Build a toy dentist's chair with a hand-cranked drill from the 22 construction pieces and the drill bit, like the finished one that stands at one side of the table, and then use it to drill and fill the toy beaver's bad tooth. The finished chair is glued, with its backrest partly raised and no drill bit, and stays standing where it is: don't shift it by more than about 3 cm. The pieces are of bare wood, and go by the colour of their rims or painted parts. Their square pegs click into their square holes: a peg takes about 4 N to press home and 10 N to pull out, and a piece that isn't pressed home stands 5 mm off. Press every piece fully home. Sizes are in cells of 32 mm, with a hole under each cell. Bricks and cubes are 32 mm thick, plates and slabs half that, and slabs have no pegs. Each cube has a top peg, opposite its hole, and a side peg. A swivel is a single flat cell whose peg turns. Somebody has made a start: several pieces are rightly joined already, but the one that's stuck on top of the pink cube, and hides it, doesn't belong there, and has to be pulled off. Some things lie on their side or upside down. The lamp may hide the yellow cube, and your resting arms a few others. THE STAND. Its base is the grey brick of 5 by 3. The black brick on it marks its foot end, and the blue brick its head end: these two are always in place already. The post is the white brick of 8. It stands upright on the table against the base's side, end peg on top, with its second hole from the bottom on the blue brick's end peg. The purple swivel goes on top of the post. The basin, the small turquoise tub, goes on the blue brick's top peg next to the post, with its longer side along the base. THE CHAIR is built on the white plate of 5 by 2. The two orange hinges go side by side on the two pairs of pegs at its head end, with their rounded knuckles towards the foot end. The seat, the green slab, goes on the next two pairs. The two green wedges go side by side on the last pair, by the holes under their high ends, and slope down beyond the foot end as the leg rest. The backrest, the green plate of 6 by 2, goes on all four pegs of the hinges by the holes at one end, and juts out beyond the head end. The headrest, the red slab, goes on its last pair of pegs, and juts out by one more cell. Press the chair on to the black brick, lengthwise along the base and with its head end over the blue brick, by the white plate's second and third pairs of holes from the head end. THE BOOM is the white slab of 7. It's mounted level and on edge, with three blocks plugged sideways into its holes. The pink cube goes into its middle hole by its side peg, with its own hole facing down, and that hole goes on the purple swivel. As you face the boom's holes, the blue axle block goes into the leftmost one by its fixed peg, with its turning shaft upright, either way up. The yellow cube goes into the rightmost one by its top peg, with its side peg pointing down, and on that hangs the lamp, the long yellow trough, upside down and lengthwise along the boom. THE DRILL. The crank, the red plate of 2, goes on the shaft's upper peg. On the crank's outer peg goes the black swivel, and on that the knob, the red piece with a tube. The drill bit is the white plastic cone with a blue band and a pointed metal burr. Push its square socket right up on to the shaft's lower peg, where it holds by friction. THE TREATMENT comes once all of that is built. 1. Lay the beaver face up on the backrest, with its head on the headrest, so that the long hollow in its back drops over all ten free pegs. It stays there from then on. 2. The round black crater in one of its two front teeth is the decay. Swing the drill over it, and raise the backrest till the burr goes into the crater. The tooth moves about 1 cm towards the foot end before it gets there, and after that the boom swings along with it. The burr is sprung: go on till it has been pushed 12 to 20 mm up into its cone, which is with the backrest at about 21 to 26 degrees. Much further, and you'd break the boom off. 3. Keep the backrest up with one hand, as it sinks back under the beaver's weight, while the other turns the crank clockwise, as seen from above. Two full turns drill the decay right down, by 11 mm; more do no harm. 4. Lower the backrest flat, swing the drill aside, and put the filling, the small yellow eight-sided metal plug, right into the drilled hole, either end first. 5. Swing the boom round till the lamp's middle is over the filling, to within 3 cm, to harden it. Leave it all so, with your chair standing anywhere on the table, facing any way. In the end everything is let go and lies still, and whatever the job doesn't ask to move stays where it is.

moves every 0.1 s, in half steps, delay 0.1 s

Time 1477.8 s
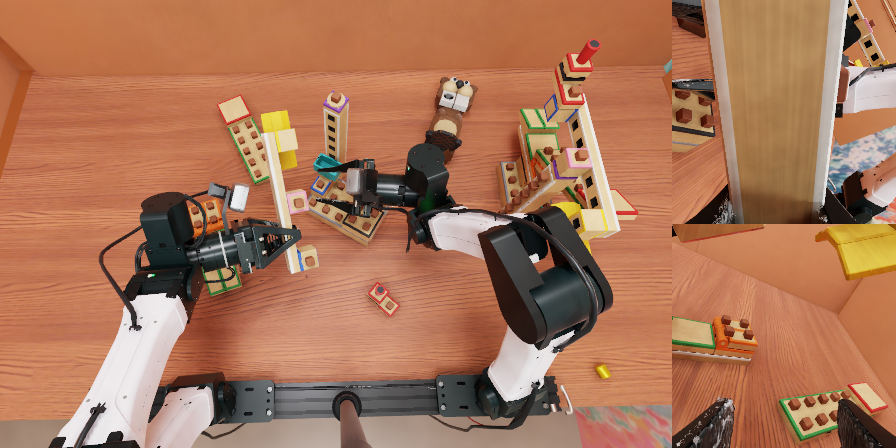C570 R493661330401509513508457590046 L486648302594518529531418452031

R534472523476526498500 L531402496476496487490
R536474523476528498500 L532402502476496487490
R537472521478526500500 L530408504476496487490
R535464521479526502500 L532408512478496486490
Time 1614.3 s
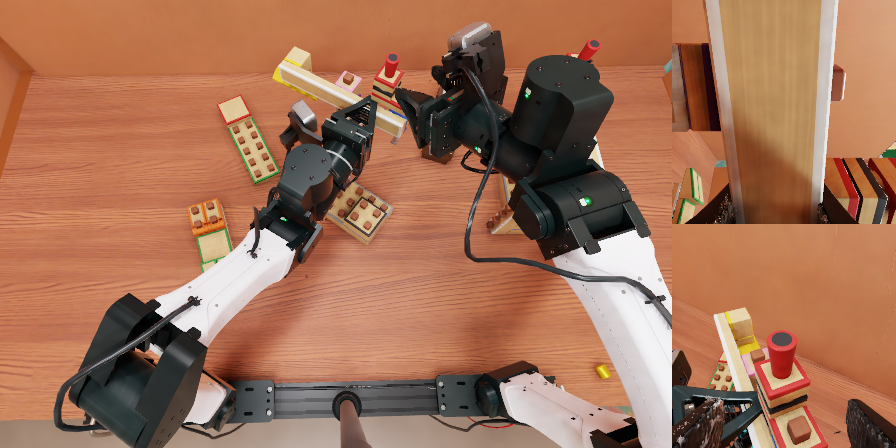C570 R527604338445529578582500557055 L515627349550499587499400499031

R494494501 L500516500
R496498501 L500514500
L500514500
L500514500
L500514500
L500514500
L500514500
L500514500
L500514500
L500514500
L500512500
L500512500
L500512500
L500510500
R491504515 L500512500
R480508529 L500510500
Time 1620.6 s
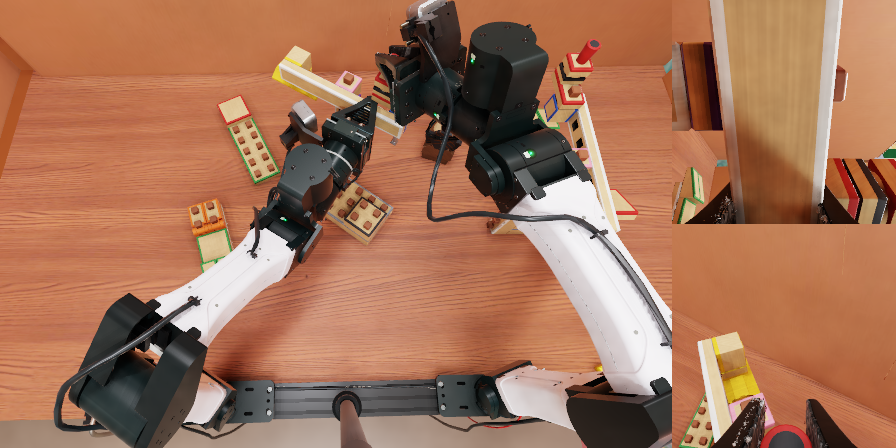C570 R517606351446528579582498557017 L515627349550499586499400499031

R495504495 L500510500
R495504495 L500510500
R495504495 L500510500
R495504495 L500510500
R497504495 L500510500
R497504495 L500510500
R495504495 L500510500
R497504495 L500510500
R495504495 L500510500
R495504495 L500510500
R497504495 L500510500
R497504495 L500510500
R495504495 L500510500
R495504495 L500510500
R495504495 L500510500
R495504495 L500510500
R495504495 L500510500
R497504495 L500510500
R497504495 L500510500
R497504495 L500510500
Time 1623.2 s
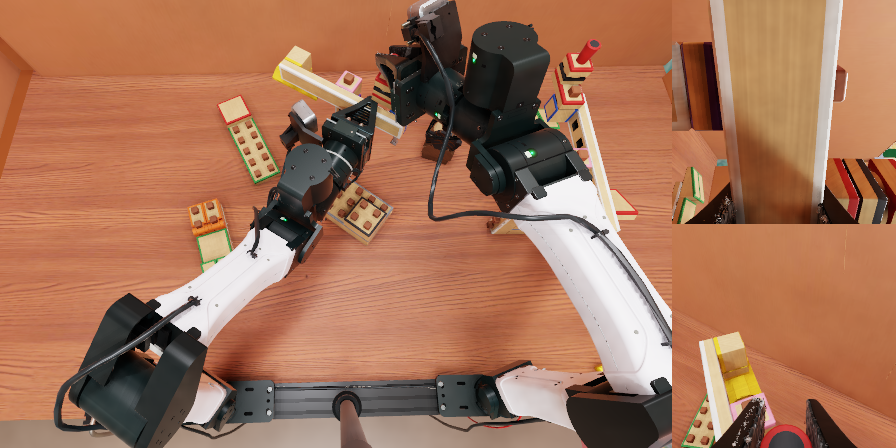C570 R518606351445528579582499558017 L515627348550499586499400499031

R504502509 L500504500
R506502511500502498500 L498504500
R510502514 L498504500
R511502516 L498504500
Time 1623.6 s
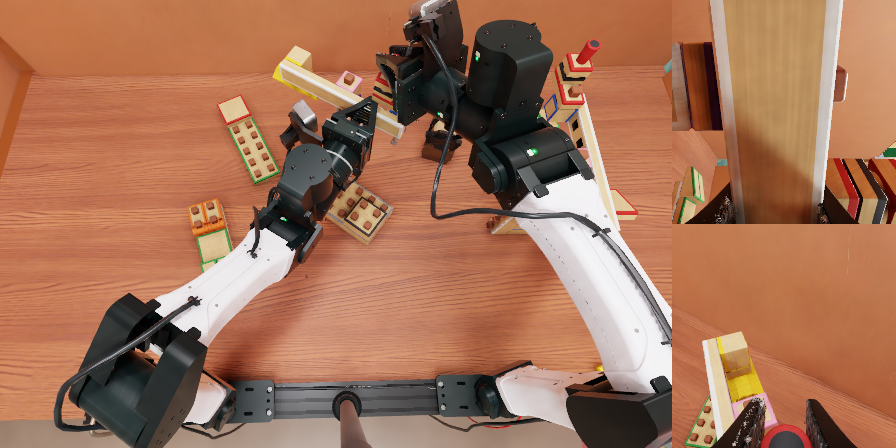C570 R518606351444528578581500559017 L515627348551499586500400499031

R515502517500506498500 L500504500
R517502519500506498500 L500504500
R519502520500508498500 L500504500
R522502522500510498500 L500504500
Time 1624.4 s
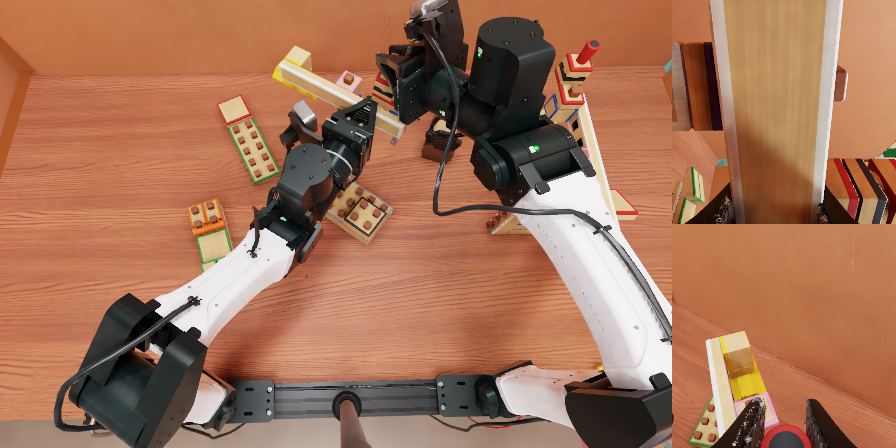C570 R517606351442528576580501561017 L515627349551499586500400499031

R532504526503516496500 L500504500
R532504526503516496500 L500504500
R532504526503516496500 L500504500
R532504526503516496500 L500504500
R532504526503516496500 L500504500
R532504526503516496500 L500504500
R532504524503516496500 L500504500
R530504524503516496500 L500504500
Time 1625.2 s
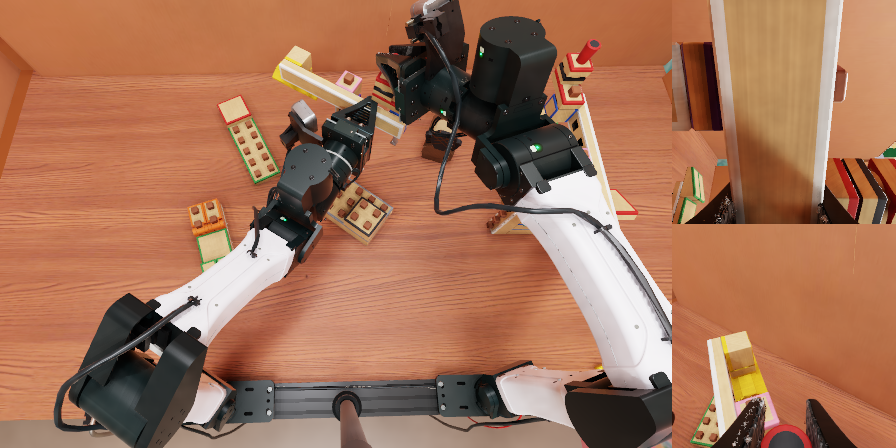C570 R518606352441528576579501561017 L515627349551499586500400499031

R529504522503514496500 L500504500
R525502519501514496500 L500504500
R517502509501510496500 L498504500
R511500506501506496500 L498504500
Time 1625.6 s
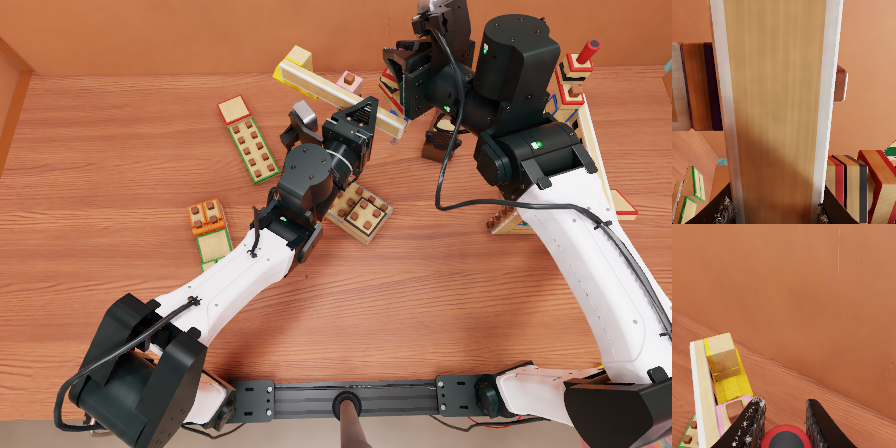C570 R520606354444528578582501558017 L515627348551499586500400499031

R509500506501506496500 L498504500
R507500505 L498504500
R507500503 L498504500
R507500503 L498504500
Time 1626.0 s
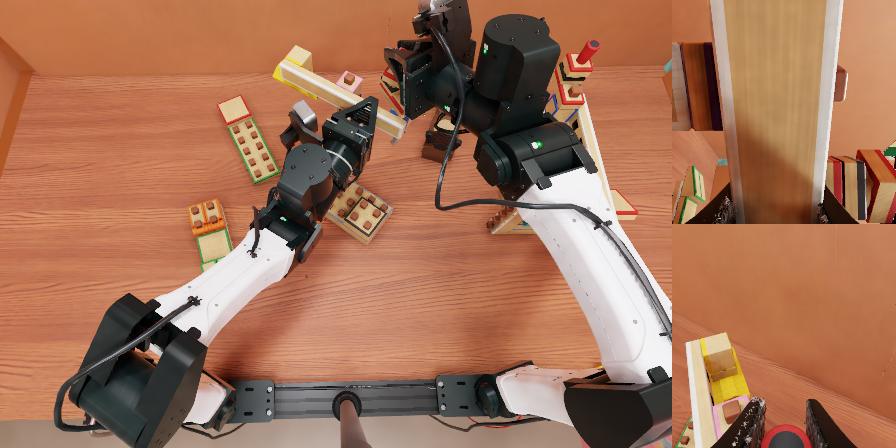C570 R521606354445528579582500557017 L515627348551499586500400499031

R506500503 L498504500
R506500503 L498504500
R506500503 L498504500
R506500503 L498504500
R506500503 L498504500
R504500503 L498504500
L498504500
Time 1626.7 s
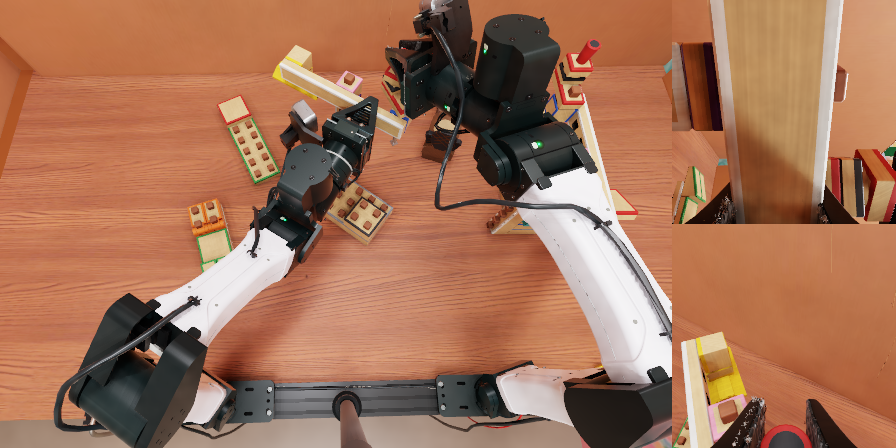C570 R521606354446528580583500556017 L515627348551499586500400499031

L498504500
hold
L498504500
L498504500
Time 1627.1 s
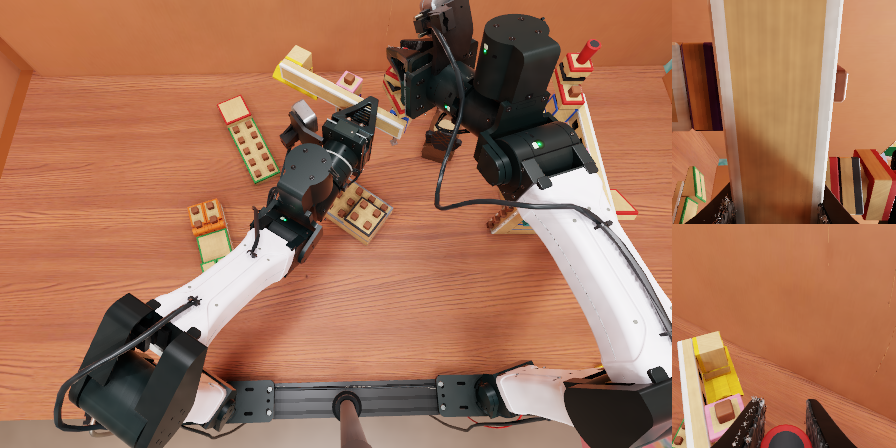C570 R522606355447528580583499555017 L515627348551499586500400499031

L498504500
hold
R508498501 L498496500
R515498505 L500490498
R524498504500502502500 L500488500498500498514
R528498503 L500490500501500496509
R525496499502502502500 L498486500503500496505
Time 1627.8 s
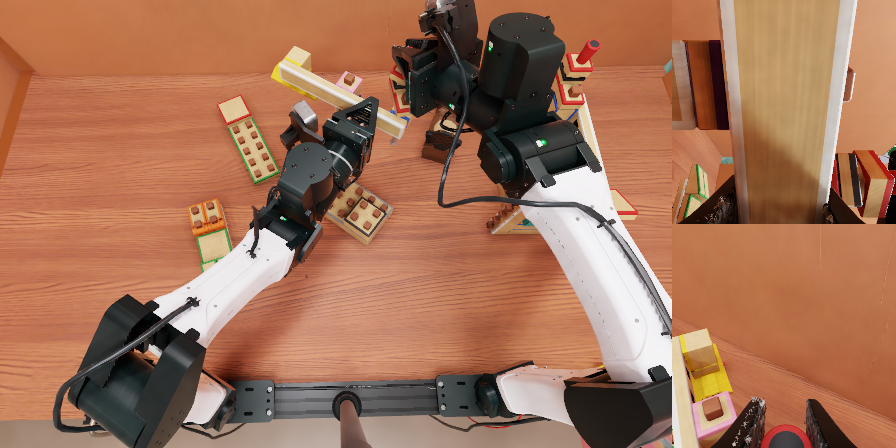C570 R524607356449529581584499554017 L515628348552501586501400501038

R520496493502502502500 L496482501504496499526
R518496489 L496482501504496499527
R519496485 L494472501509496498513
R519496483502502502500 L492458499513496496500
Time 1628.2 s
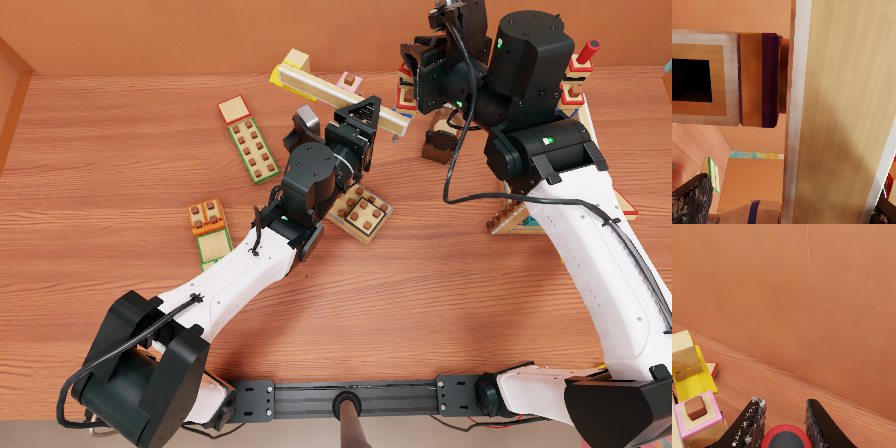C570 R527607357451529582586499552017 L516632348553505585501400506067

R514496480 L492458500513494496500
R510496481 L492458500513494496500
R507496483 L490458500513494496500
R507496485 L490458500513494496500
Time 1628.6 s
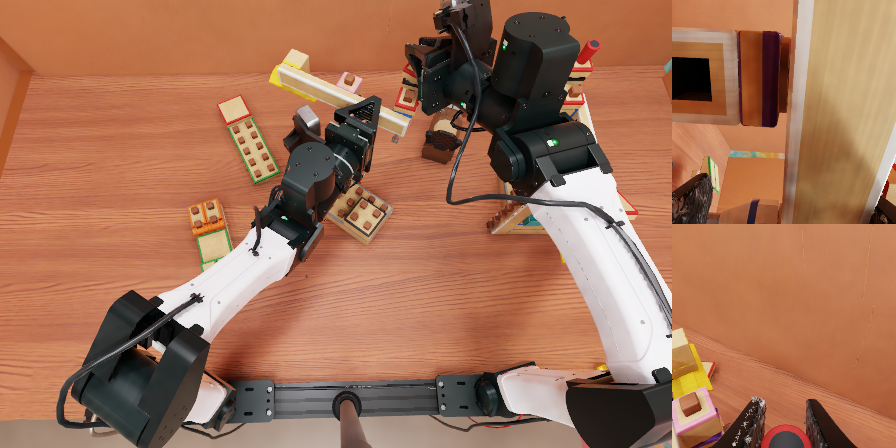C570 R528607356451529582586499551017 L516632348553505585501400506067

R507496485 L490458500513494496500
R504496489 L490458500513494496500
R504496489 L492458500513494496500
R504496489 L492460500513494496500
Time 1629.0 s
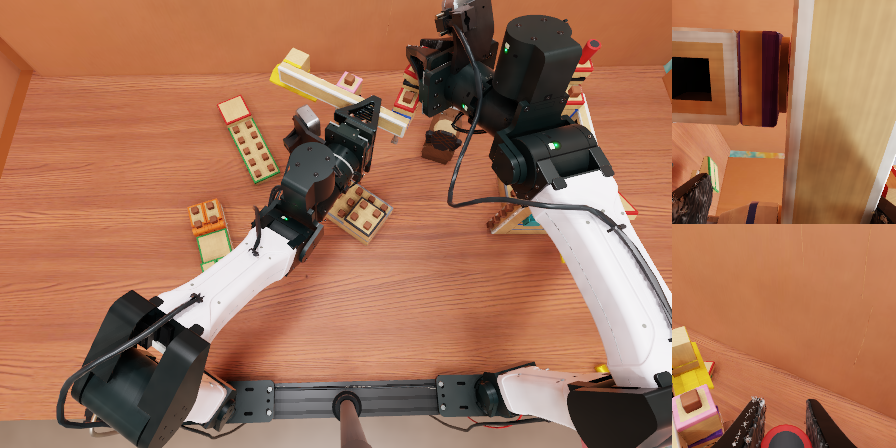C570 R529607355452529583586499551017 L516631348553505585501400505067

R503496493 L492466500511496498500
R501496494 L492468499509496498500
R501496494 L492468499508496500500
R501496494 L492468500508494500500
R501496494 L492468500508494500500
R501496494 L492468500509494498500
R501496494 L492468499509496498500
R501496496 L492466499509496498500
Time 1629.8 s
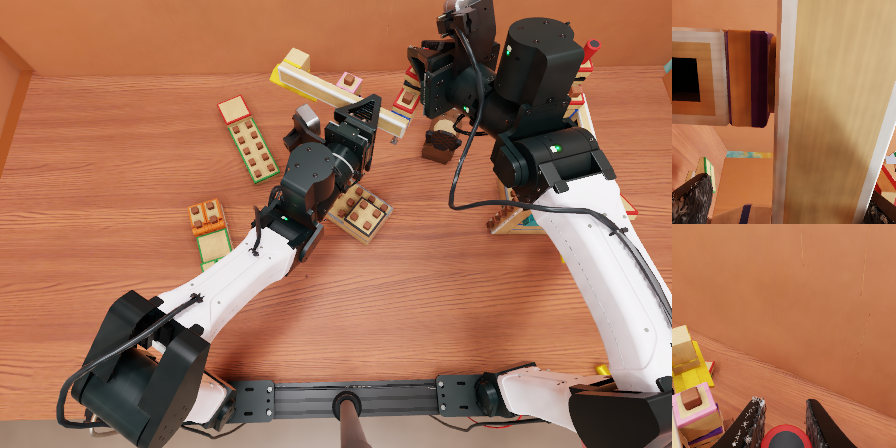C570 R529607355452529583586499551017 L516631348553504585500400504067

R499496496 L492466499509496498500
R498496498 L492468500508496500500
R498496498 L492468500508496500500
R498496498 L492466500509494498500
R498496498 L492466500511494498500
R498496498 L492466500511494498500
R498498498 L492466499509496498500
L492468499508496500500
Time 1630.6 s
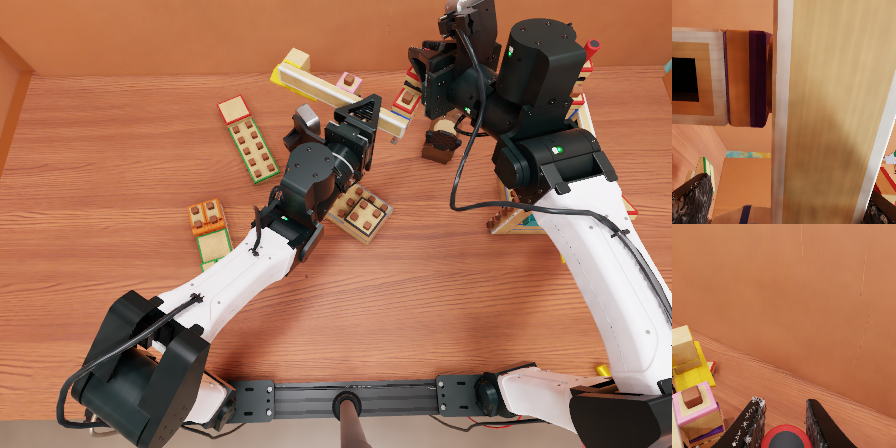C570 R529607355451529583586499551017 L516631348553504585500400504067

L492468499508496500500
L492468500508496500500
L492468500508494500500
L492466500511494498513
L492466500511494498513
L492468500509496498506
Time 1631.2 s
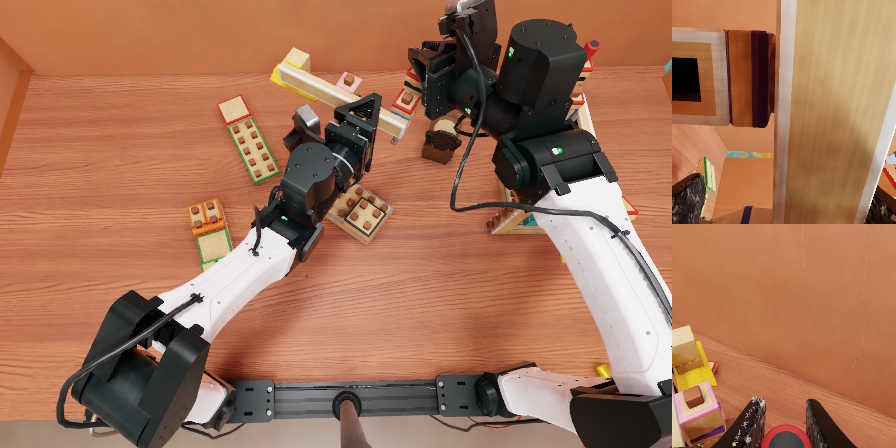C570 R529607354451528582586499551017 L516631348553504585500400504076

L492468499508496500500
L492468499508496500500
L492468500508496500500
L492468500508494500500
L492466500509494498500
L492466500511494498500
L492466499511496498500
L492468499508496500500
L492468499508496500500
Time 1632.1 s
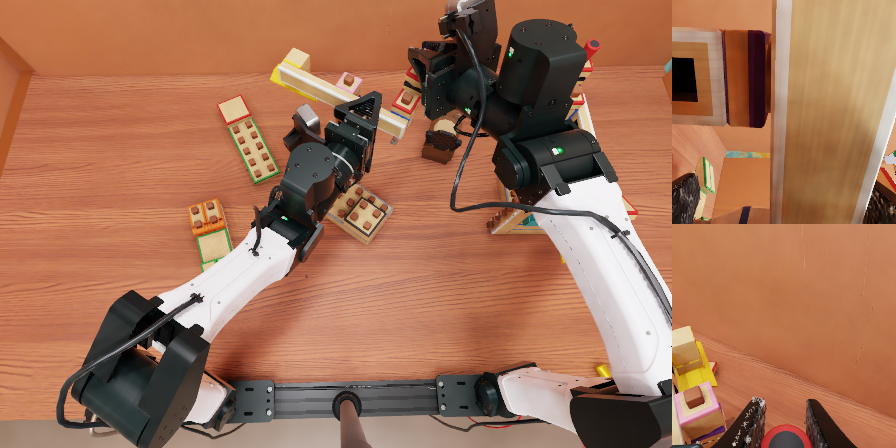C570 R529607354451528582586499551017 L516631348553504585500400504079

L492468500508496500500
L492468500509494498500
L492468500509494498500
L492468500508494500500
L492468499508496500500
L492466499509496498500
L492466499511496498500
L492466500511496498500
L492468500509496498500
L492468500508494500500
L492468500508494500500
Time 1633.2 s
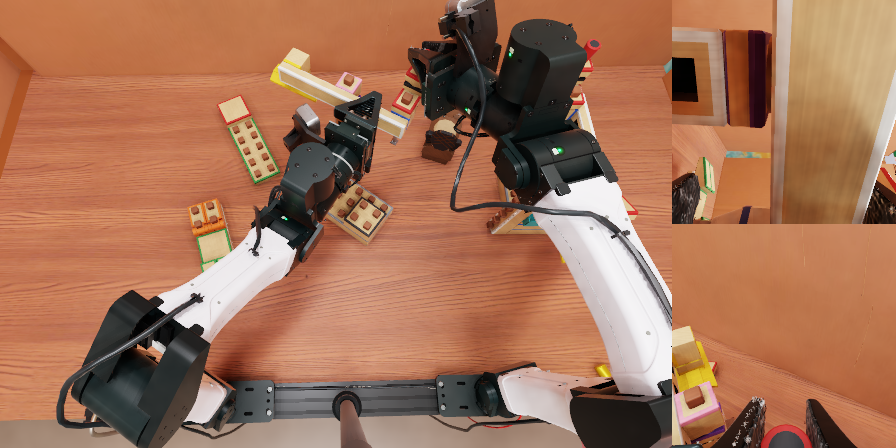C570 R529607354451528582586499551017 L516631348553504585500400504079

L490468500508494500500
L492468499508496500500
L492468499509496498500
L492466499511496498500
L492466500509496498500
L492468500508494500500
L492468500508494500500
L492466500509494498500
L492466500511496498500
L492466499511496498500
L489466492509496498500
L484466487508494500500
L473460469508494500500
L462448452511494498500
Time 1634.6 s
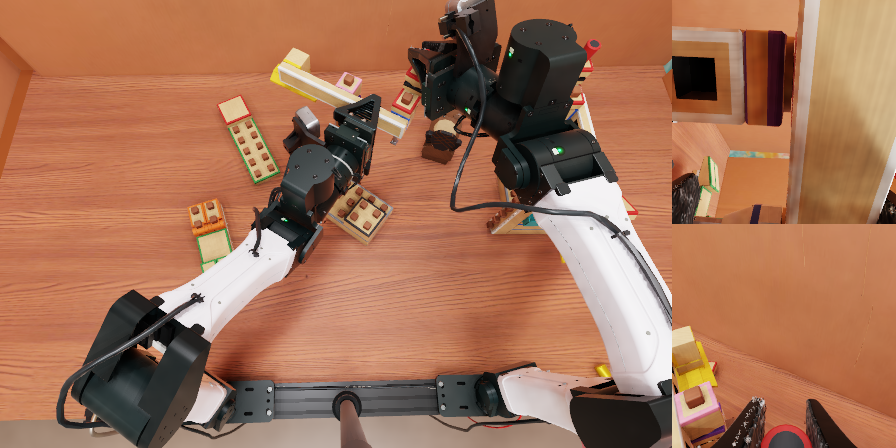C570 R529607354451528582586499551017 L515633348553506585501400506079

L450442444514494503500
L441452446513492508500
L428472462510486522500
L417486478508482532500
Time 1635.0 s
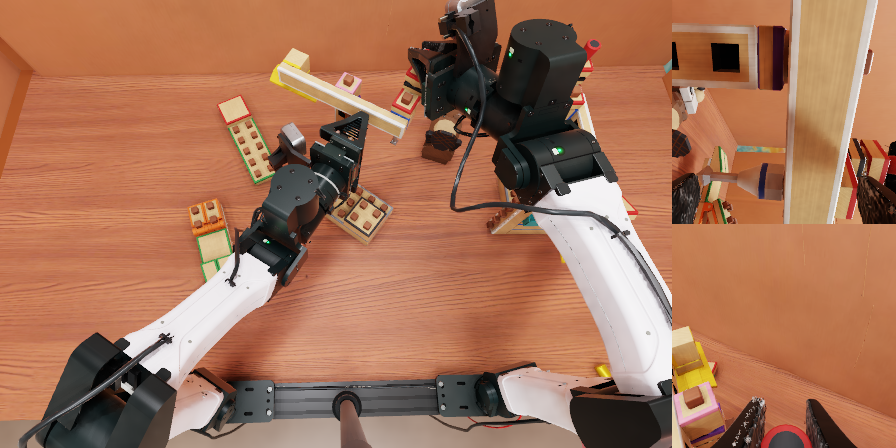C570 R529607354451528582586499551017 L510632339553509585505400507079

L404492490509480540500
L401496494508480544500
L427482497512484533500
L430482493512486533500
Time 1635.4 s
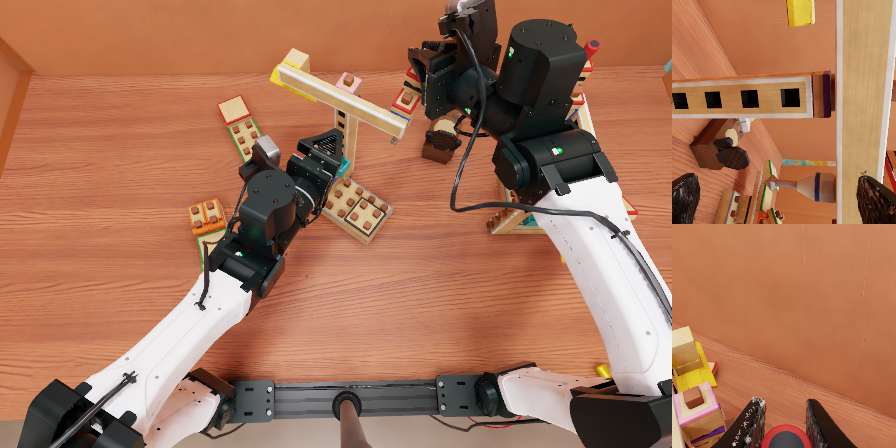C570 R529607354451528582586499551017 L498638336545523586524404513079

L421494489507486538500
L428490491508486532500
L429486489510488534500
L424496482507490540500
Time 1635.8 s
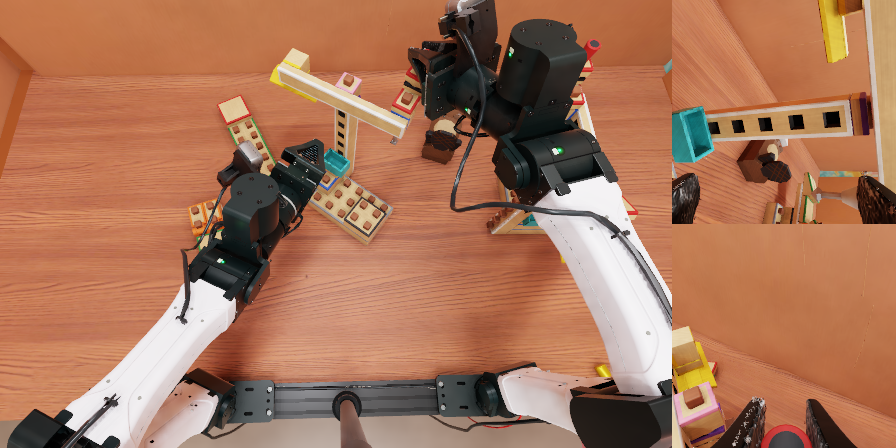C570 R529607354451528582586499551017 L490643333537533587538409518079

L430492485506490534500
R498498491500498498500 L428490482506490536500
R495500483 L425496478503492537500
R493500480500496498500 L430494481506492534500
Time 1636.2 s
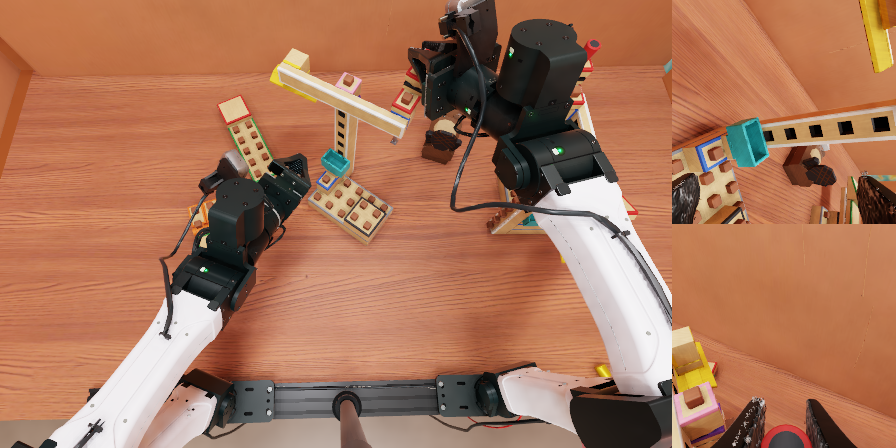C570 R529607354451528582586499551017 L481648329530544585553418524079

R491498474500494498500 L431498479505494538500
R486500469500494498500 L427508476499494540500
R485500473500494498500 L434502482502494535500
R476500467500490498500 L435506490501496537500
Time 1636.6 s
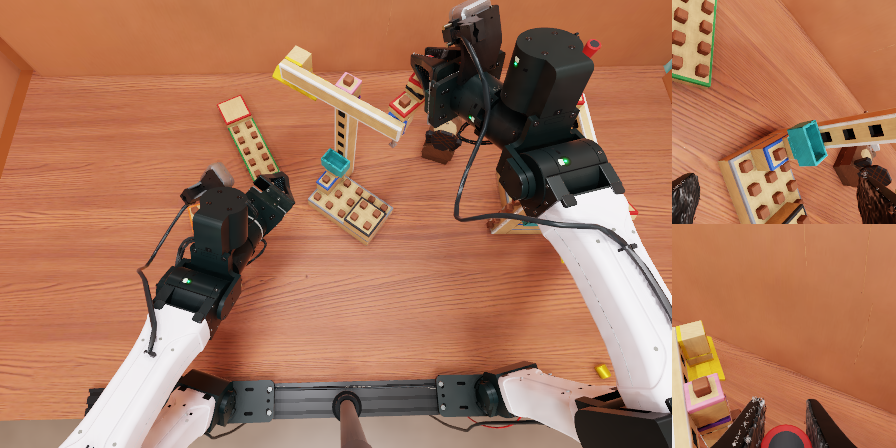C570 R530606351451528582586499552017 L471654324521554582565430530079

R471502462500488498500 L430518491494498542500
R471500468500488498500 L442512495497498536500
R466500465500486498500 L442516497495500538500
R460502462500484498500 L436528496488502541500
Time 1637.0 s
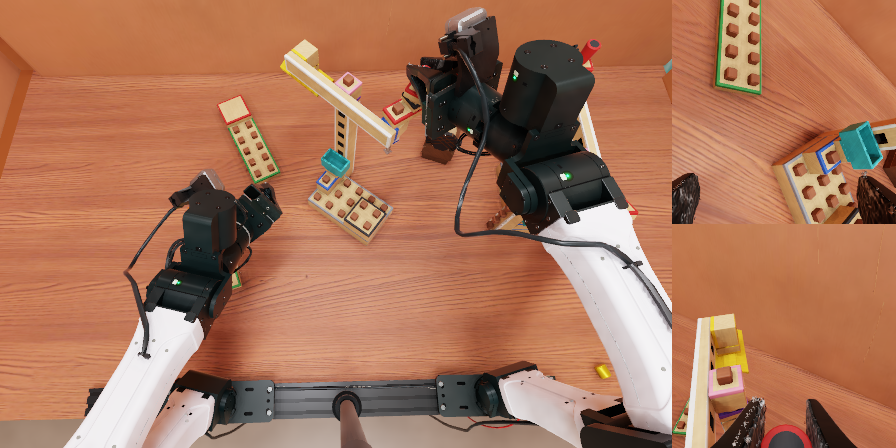C570 R528606347449528581584499554017 L464659322513562578575443533079

R464500465500486500500 L443522498491500535500
R458500464500484500500 L444520496491502535500
R450502462500482498500 L437526490487504538500
R455500467500484498500 L444520494490502533500
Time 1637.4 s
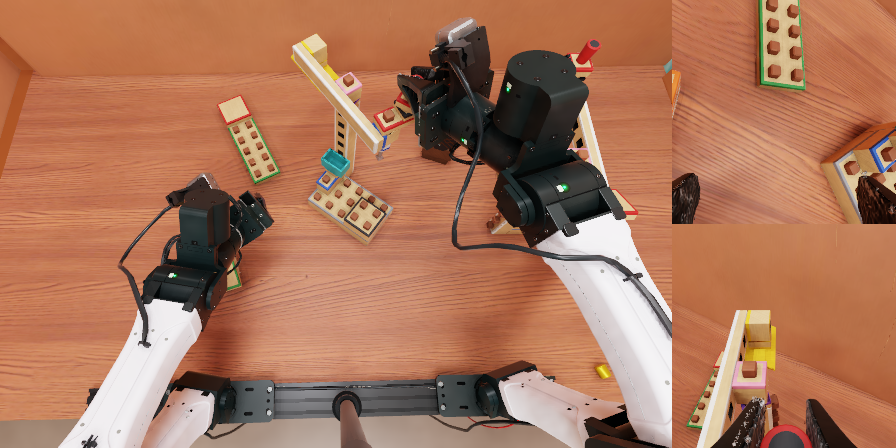C570 R524606342445528579582499558017 L457667320505571571583458537079

R451500466500482498500 L441522491487506534500
R445502467500482498500 L436526484483508537500
R431500465500478500500 L427536476475510538500
R427500466500478500500 L429534475475514538500
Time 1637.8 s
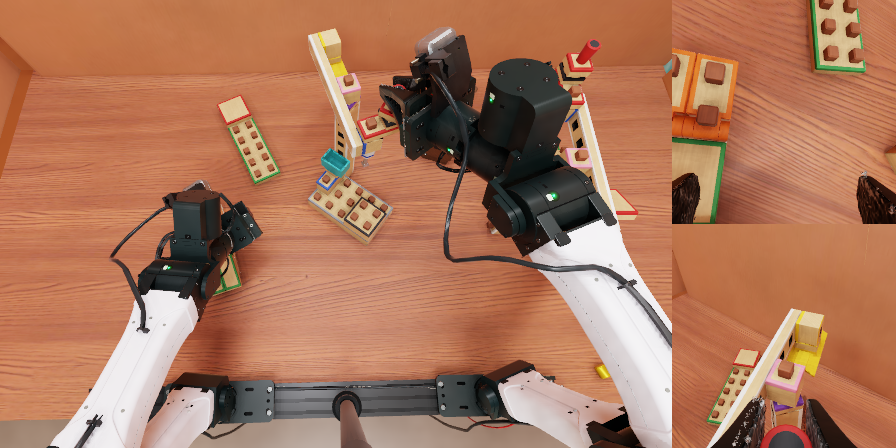C570 R517606338440528575578499563017 L450675316497580560589474538079

R425500476500478500500 L437526480479514535500
R422500483500478500500 L444518485484514532500
R417500497500480500500 L454514493489510524500
R413498506500482498500 L463514503494508519500
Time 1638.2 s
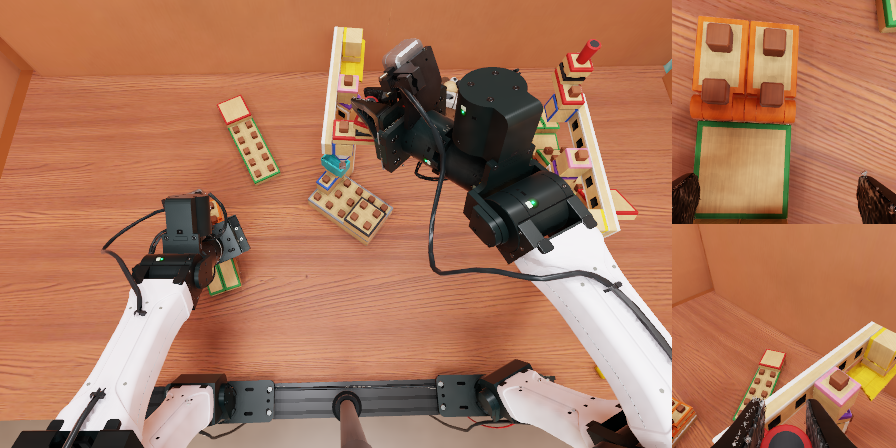C570 R507606334433528569572499570017 L442683311491587548593491535079

R414498514500484498500 L470508509499504516500
R417498521500486500500 L473502511504502513500
R423498530500490500500 L478492510506500511500
R426498535500492500500 L478486508506498509500
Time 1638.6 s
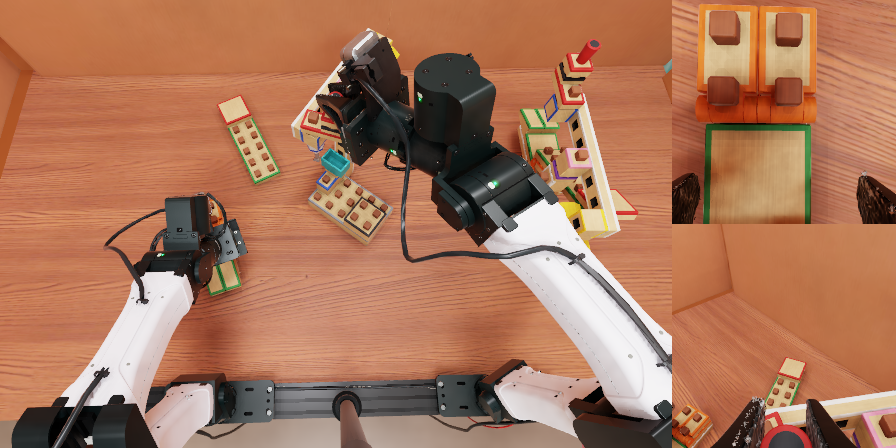C570 R496606336428528564566499575017 L441686311490589545595495532079

R431498540500494500500 L480484508504498509500
R435498543 L480484508506498509500
R440500548 L480484510506498509500
R444500549 L480484510506498509500
